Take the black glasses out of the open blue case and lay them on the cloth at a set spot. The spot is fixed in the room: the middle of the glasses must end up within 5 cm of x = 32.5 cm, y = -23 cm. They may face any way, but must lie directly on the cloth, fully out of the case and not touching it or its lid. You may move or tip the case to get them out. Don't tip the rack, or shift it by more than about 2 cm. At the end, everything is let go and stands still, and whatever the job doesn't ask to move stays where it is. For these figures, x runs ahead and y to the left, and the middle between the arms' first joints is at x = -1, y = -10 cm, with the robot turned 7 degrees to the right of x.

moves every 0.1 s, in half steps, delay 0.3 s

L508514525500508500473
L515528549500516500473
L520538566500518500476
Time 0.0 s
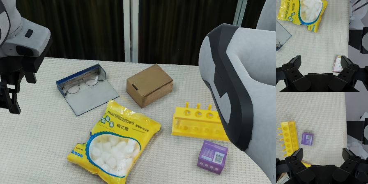C549 R559665369500600500480500402085e536581253 L437666390502600499480500402085e412582274

L518534565500516500485
L517528559500516500494
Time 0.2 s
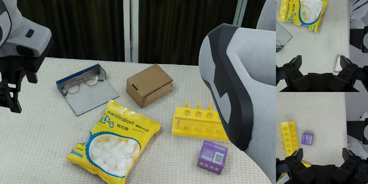C549 R559665369500600500480500402085e536581253 L438669394502600500474500403073e413579280

L517530559500518500500
L520534562500518500500
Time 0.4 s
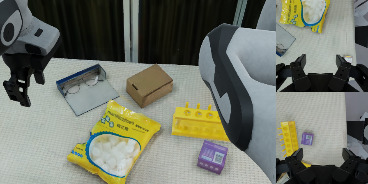C549 R559665369500600500480500402085e536581253 L440673401502600500468500405058e414577288

L518534561500518500500
L518532561500518502500
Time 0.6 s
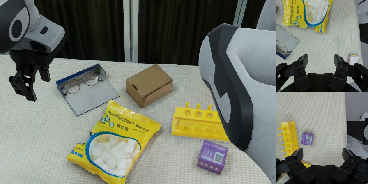C549 R559665369500600500480500402085e536581253 L442676407501600499462500408058e415575296

L518532561500516500500
L518534561500516500500
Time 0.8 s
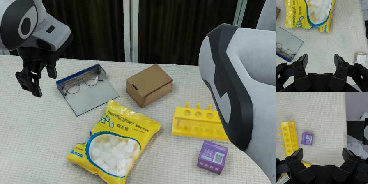C549 R559665369500600500480500402085e536581253 L444679411501600499457500410058e417574302

L517536559500518500500
L519536558500518500500
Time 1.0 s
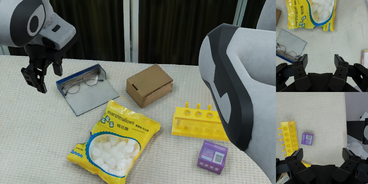C549 R559665369500600500480500402085e536581253 L445682417501600500451500413058e419574310

L519536558500516500500
L518536561500516500500
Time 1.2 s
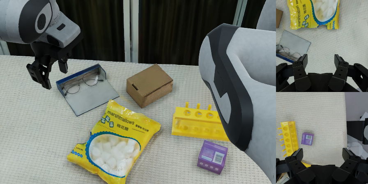C549 R559665369500600500480500402085e536581253 L447686423501600500446500416058e421574318

L517538559500518500500
L517538559500518500500
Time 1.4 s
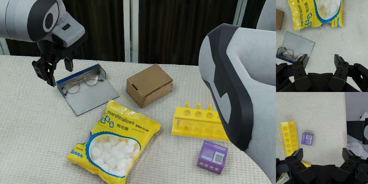C549 R559665369500600500480500402085e536581253 L449690429500600500440500420058e423575325

L517538557500516500500
L519540556500516500500
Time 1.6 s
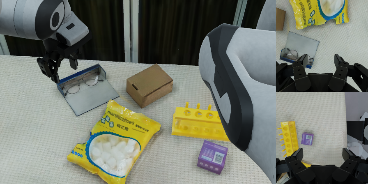C549 R559665369500600500480500402085e536581253 L451695437500600500434500425058e425578334

L519540556500518498500
L519542556500518498500
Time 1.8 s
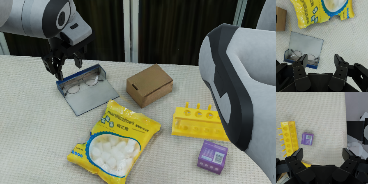C549 R559665369500600500480500402085e536581253 L452698441500600500430500428058e427580339

L515542555500518500500
L517544553500518500500
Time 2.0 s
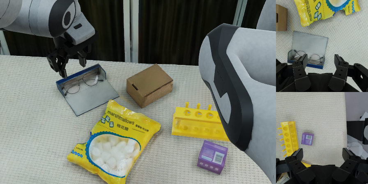C549 R559665369500600500480500402085e536581253 L455703448500600500425500434058e429583347

L517546553500516500500
L515548551500516500500
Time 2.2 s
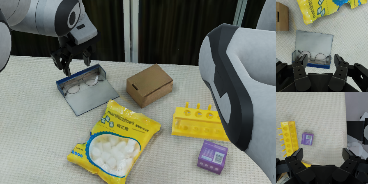C549 R559665369500600500480500402085e536581253 L456707454500600500420500439058e431587353

L515550551500518500500
L509530529500510500500
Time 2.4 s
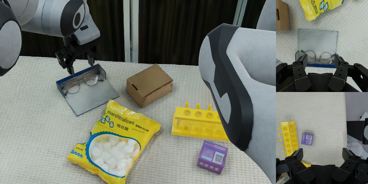C549 R559665369500600500480500402085e536581253 L458712459500600500417500445058e432591358

L506528524
L504528520500502500500
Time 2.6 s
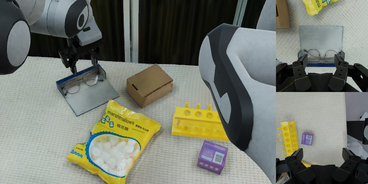C549 R559665369500600500480500402085e536581253 L460717464500600500413500450058e433596363

L509538527
L506526518
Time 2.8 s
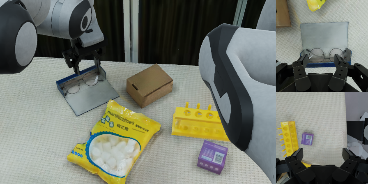C549 R559665369500600500480500402085e536581253 L460719465500600500413500451058e434598366

L503514510
L500514504
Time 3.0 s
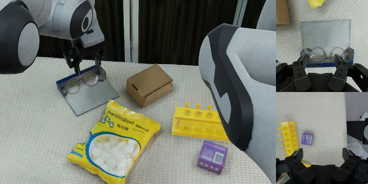C549 R559665369500600500480500402085e536581253 L461724468500600500412500452058e434601368

L500522504
L503522508
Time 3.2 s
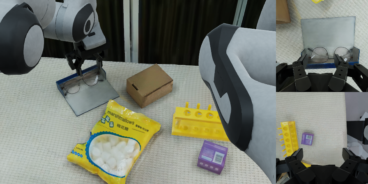C549 R559665369500600500480500402085e536581253 L461725469500600500412500452058e435603370

L503514508
L503514506
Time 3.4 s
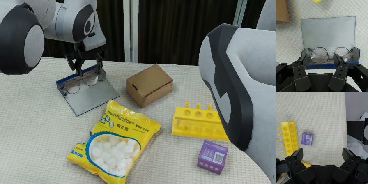C549 R559665369500600500480500402085e536581253 L461728469500600500412500452058e435604371

L501516506
L501516506
